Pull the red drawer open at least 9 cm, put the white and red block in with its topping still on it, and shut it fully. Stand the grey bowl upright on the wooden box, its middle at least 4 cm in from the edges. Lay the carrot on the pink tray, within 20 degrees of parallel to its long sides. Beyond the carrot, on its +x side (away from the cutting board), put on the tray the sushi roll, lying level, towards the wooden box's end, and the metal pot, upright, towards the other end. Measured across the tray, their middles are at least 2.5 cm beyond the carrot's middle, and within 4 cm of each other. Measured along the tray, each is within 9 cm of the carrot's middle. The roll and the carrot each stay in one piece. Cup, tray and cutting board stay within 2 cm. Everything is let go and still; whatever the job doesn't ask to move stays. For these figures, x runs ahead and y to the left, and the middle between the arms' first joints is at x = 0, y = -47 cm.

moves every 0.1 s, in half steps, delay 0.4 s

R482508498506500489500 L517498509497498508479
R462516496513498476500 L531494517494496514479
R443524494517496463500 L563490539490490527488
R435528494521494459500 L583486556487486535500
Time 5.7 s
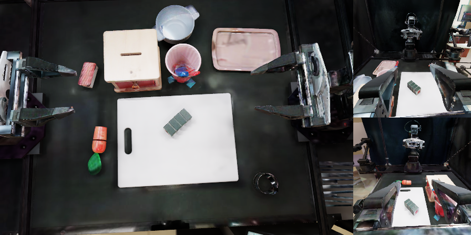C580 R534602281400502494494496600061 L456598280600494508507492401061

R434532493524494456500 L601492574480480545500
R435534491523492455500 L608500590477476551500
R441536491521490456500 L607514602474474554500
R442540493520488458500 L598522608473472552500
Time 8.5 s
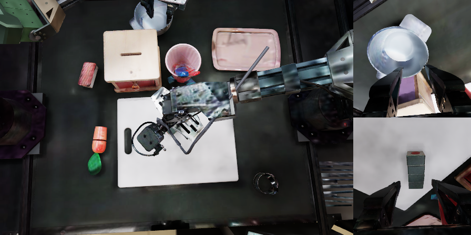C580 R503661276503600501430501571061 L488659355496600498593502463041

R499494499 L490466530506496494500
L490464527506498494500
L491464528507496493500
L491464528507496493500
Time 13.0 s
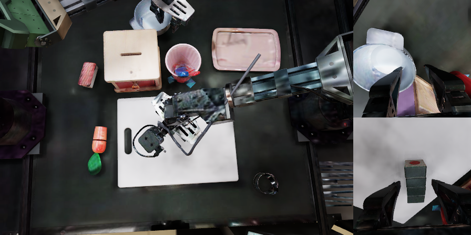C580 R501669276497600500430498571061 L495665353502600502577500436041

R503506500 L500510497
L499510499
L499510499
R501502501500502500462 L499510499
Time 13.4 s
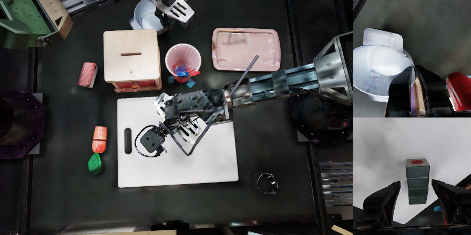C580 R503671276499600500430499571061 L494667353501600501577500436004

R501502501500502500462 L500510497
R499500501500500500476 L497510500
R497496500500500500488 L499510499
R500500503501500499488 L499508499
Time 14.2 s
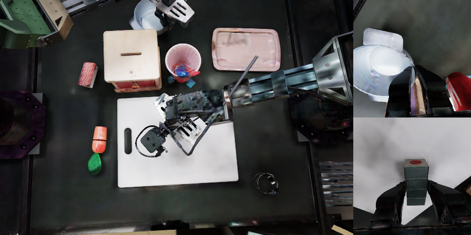C580 R503672276500600500430500571036 L494667353501600501577500436004

L500508500
R500480500 L500490497
R499456501 L500472500
R517424497 L497438503
R531392495499498504490 L503400506
R576396486499492507490 L497388506
R623426479500488503490 L490386501
R646448485500488503490 L483386500504500496497
R651458497500488503490 L479374498504500493497
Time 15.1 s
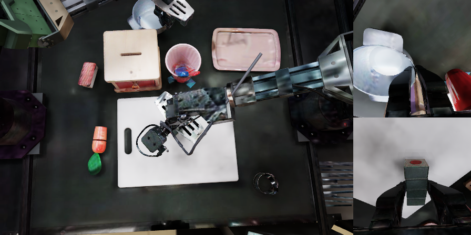C580 R506664276502600500430501572036 L493661352498600500577501436004

R645470533500502503490 L475370497506500492497
R640480562500514503490 L470374493506500492497
R623492593501532501490 L469384477506504492497
R613502611500546500490 L466394463506506492497
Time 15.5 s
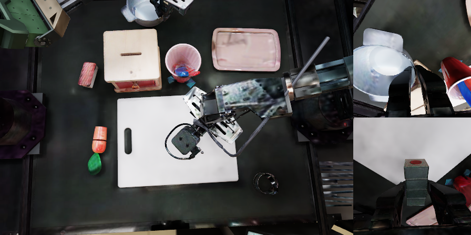C580 R525653275501600500427501569036 L491650351496600498577502436004

R594510626500560497490 L466420443504510493497
R578516633500568497490 L472442423504514496497
R553524642499568499490 L479462411504518496497
R529528646499564499490 L482478405501518496497
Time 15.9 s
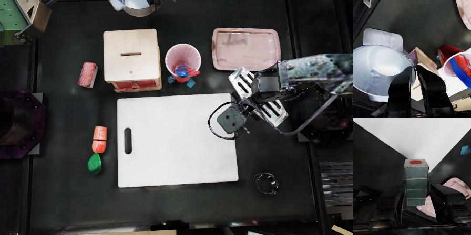C580 R550649290499600501439499579036 L485633348497600499576501435004

R499534644499552499490 L484490409503520494497
R474534644499542499490 L483496412503520494497
R457534627500528500490 L488502414501520496497
R451532610500518500490 L489508415503522497497
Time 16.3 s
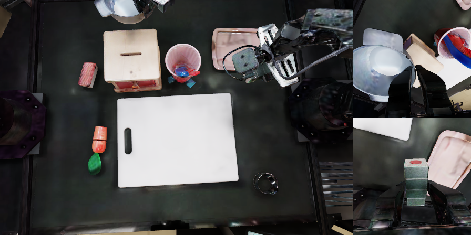C580 R561652315500600501477499597036 L481628334498600500570501429004

R459524578499508501490 L493508431501518496497
R469516556499504501490 L493502448501514496497
R481510530 L496494473501508496497
R491504511 L497490489
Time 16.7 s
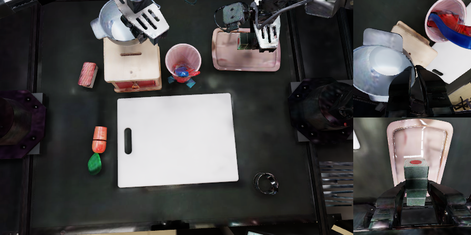C580 R557657336501600500497500600036 L479630320498600500563501422004

R494502503 L499488496
R496500501 L499486499
R496500501 L499488499
R496500501 L500486497
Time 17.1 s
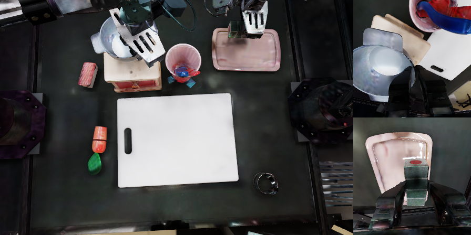C580 R552660345501600500501500600036 L478633312499600500557501418004

L499490499
L500494497
hold
hold
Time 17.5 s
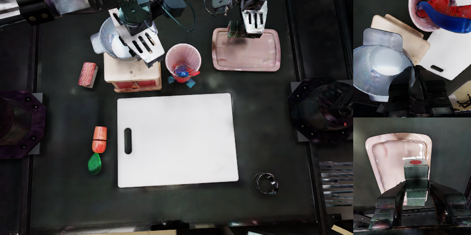C580 R552660345501600500501500600036 L478632312500600501557501418004

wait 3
R496518496 L499512501
R490534493501502501490 L497526503
R490550490 L497534503
R493556484499502499490 L496538504
R499554484 L497536506
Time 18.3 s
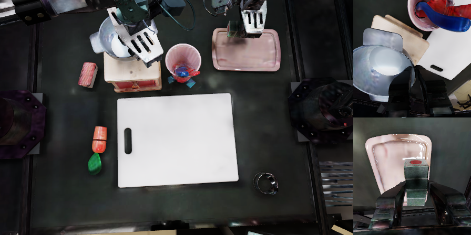C580 R552661345500600500500500600036 L478631312500600501556500417004

R501548487 L497534506
R503530489 L499522507
R503514489 L499514507
R503508489 L497510506
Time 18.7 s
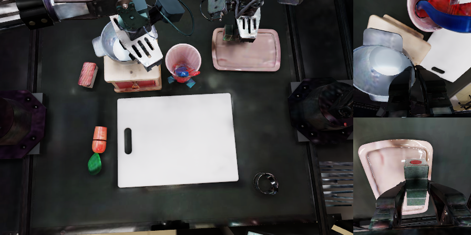C580 R550668346499600501502499600036 L478636311501600501556500417004

R504508487 L497510506
R504506487 L497510506
R504506487 L497508506
R503504489499500499514 L497508506500498503529
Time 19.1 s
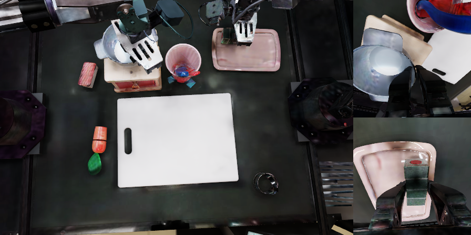C580 R550672346499600501502499600036 L478638311501600501555500417004

R501500496501500499514 L499508504500498503529
R503498500500500500511 L499508501499498501521
R500500500 L500504503
hold
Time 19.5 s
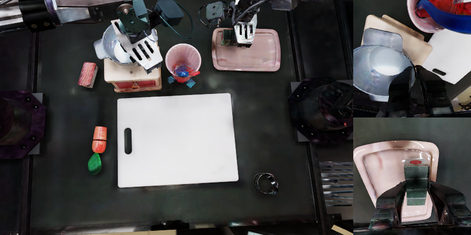C580 R550672344500600500502500600038 L478639312501600501556500417011

hold
hold
R501480501 L500482497
R500460500 L500462497
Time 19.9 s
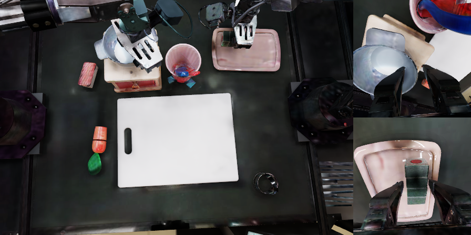C580 R550673344500600500502500600049 L477639312500600501556501417032

R496424487501496501500 L500434503
R487396482503492503500 L497414508501498496500
R472404435504470510505 L493426507501512496516
R465426394506452514505 L489438511503528494516
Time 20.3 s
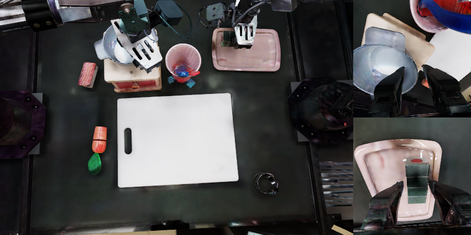C580 R551671343501600499502501600049 L477638312499600500556501417032

R461448364504438516500 L490452513501540493509
R464458356501434516500 L489458514501544493500
R467464356500432514500 L489462514501546493500
R467466356499432513500 L489462511503546494500
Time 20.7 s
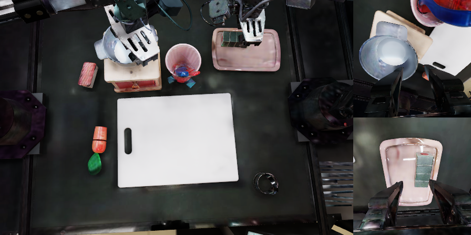C580 R549657336499600500491500600052 L475630312497600499552501415042

R460468357497432514500 L484466513503546494500
R456470356497430514500 L484466513501548493500
R440476363496434516500 L482466515501546493500
R422476367494436517500 L480470514503546494500
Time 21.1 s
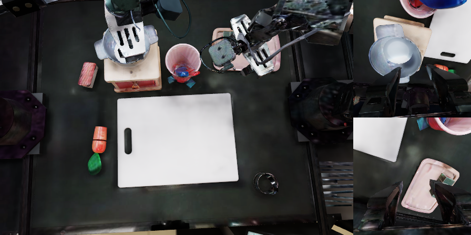C580 R541649308488599499447495585053 L473626314497600499523500403047

R397486385494446517500 L477472511501546496500
R382494395493454518500 L476476510500548497500
R365504417493466518500 L476478510500546497500
R355508433491472517500 L476476513500546497500
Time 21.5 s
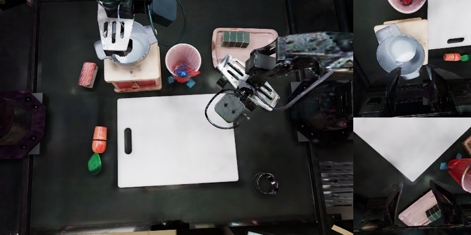C580 R532645283482598490417490555053 L471623316500600500492500400047

R345516457491480517500 L479478510500540497500
R343522469494486517500 L482480507500536497500
R339524482494490517500 L487486504500520497500
R339524488494492517500 L493488501500508497500
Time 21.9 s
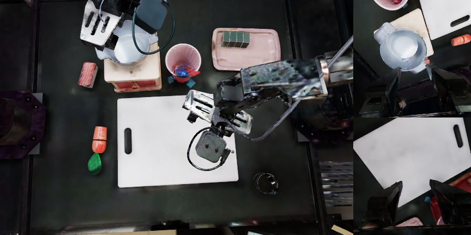C580 R510645267477595481407483532053 L467620318500600500462500407047

R340524492494492517500 L496490499
R340518498494492520500 L496492499
R360514501494492517500 L497492500
R378510499496494516500 L497492500
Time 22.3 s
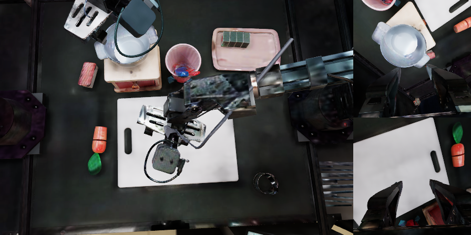C580 R487650262472593477406477524053 L465619319500600500450500414047

R407502500497496511500 L497494497
R432494502497498508500 L499494499
R459486504499500507500
R477484506497500506500
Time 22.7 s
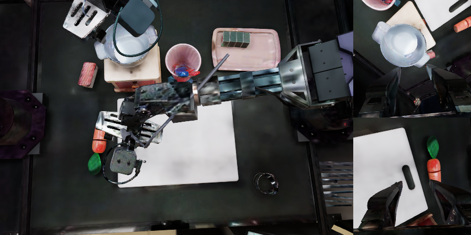C580 R460657260465589472407469518053 L465618320501600500449500414047

R486480508497502506500
R490480507
R490478510
R490478507
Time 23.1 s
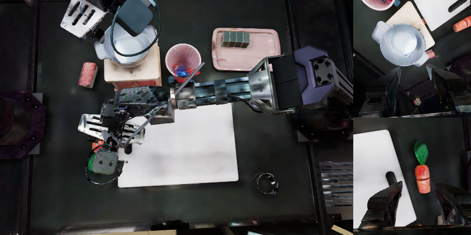C580 R453659259464589471407467516053 L464618319501600499449500414047

R491482508
R493484504
R497490500
R499490499
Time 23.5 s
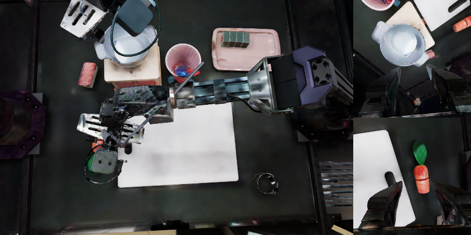C580 R452659260463588470407467517053 L464618319501600499449500414047

R499492499
R499492499
R500492500
R500494500
R500494500
R499494499
R499494501
hold
R500496500
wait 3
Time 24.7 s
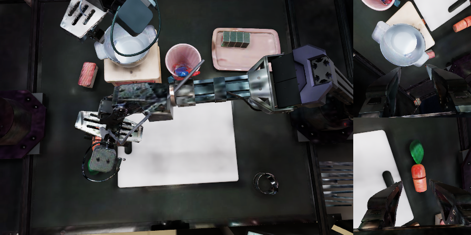C580 R451657260462588470408466517053 L464618319501600499449500414047

R501504499
R493516499
R483530503
R470552501
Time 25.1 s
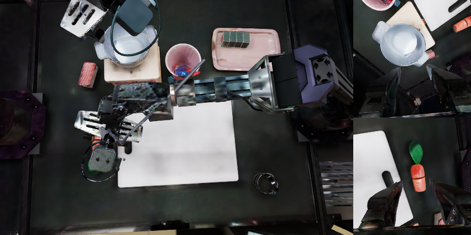C580 R451657260462587470408465517053 L465618319501600499449500414047

R469580500
R473582501
R482578498
R487570499
R489560497
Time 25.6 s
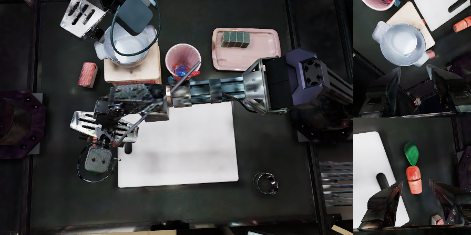C580 R446660260460586470408464517053 L465618319501600499449500414047

R496548499
R500536497
R501528499
R504528499
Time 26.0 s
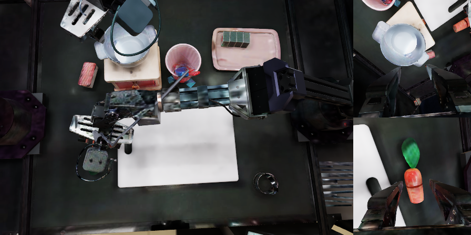C580 R443667259460587470408464517053 L465618319501600499449500414047

R504530501501500496472
R504532499501500496472
R501526501501500496483
R503524500501500496492
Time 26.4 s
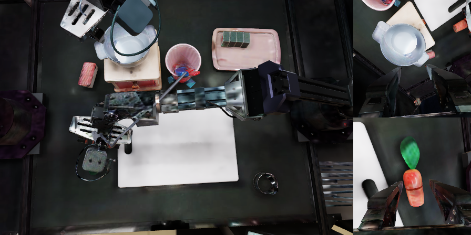C580 R442669259460586470408464517053 L465618319501600499449500414047

R503520500501500496493
R504520501501500496493
R506520503
R507522501
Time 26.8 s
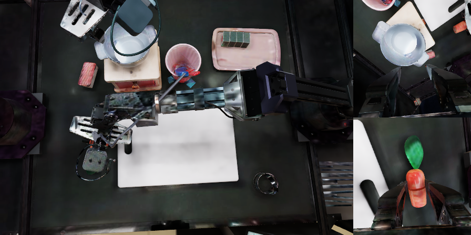C580 R442670260460587470408464517032 L465618319501600499449500414047

R513502504
R520484506
R537448512
R551416512
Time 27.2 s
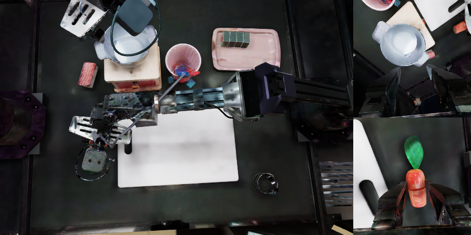C580 R442670260460587470408464517032 L465618319501600499449500414047

R579400515497504500490
R606396516496508501504
R627414515494512500500
R639430512494512497500
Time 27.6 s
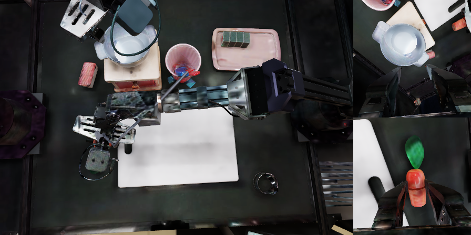C580 R448668260465589471407468517031 L465618319501600499449500414047

R646448508494510494500
R647454509494512494500
R647458515493514493500
R500500500500500500500
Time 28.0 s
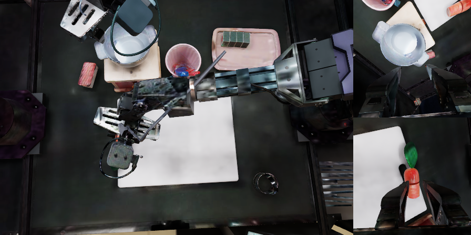C580 R466656262465589471407470522026 L465618319501600499449500414047

R500500500500500500500 L500500500
R507508501
R521496502
R508494500
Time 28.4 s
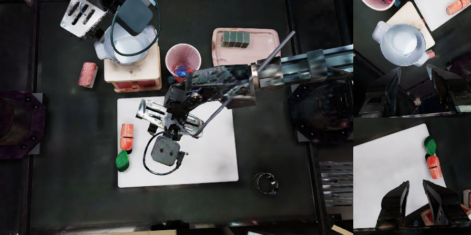C580 R487648264466589470408474528025 L465618319501600499449500414047

R503496500
R503498500
R503496500
hold
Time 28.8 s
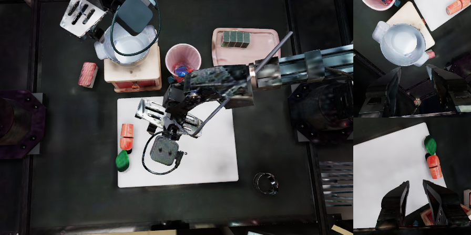C580 R488649264467590471407475528025 L465617319501600499449500414047

hold
hold
hold
hold
R482508501499496493535
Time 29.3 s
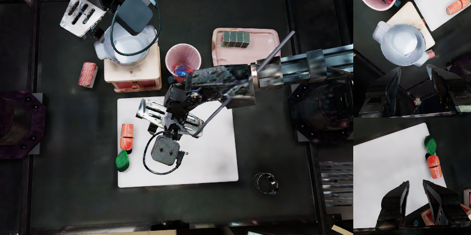C580 R488649264467590470407475528025 L465617320502600500449500414047

R462512501497492489536
R436528504496486482523
R419538509493482476505
R414540509490482473500
R415538508490482473500
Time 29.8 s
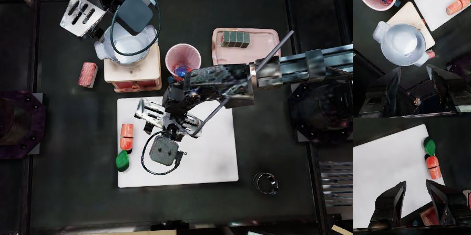C580 R486648263469590469406477527056 L465617320502600500449500414047

R431532510492486480500
R448524507493488484500
R469510503496492493500
R489504503
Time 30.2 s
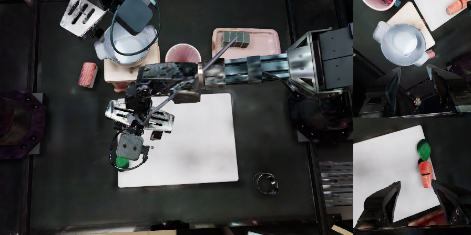C580 R473653264484592463402490519060 L465617320502600500449500414047

R496500501
hold
hold
R497502503
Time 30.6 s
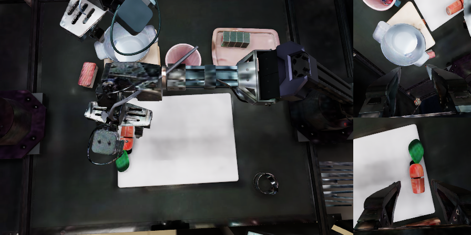C580 R465657265494591459401499512060 L465617320502600500449500414047

hold
hold
hold
hold
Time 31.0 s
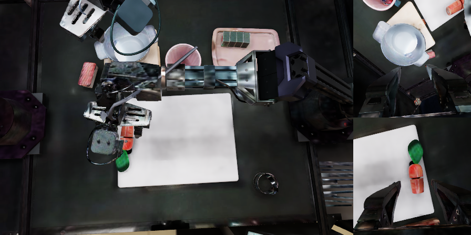C580 R465657264494591459401499512060 L465617320502600500449500414047

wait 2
R499514496
R497530491
R497548489
R500562483
R502562482
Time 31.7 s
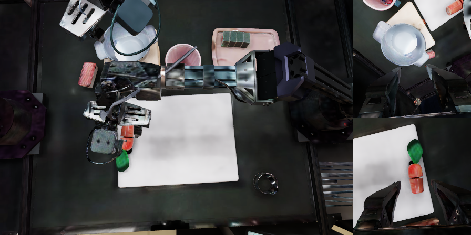C580 R465658265494591459401499513060 L465617320502600500449500414047

R504558479
R506548477
R507542476
R506528480
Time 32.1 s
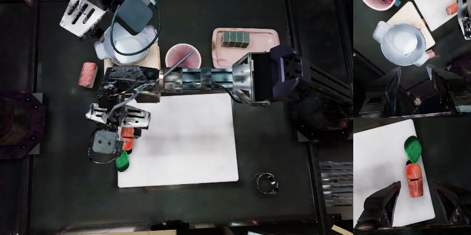C580 R463666265493591459401499514060 L465617320502600500449500414047

R507518484
R506508486
R506504486
R506504489500498497464
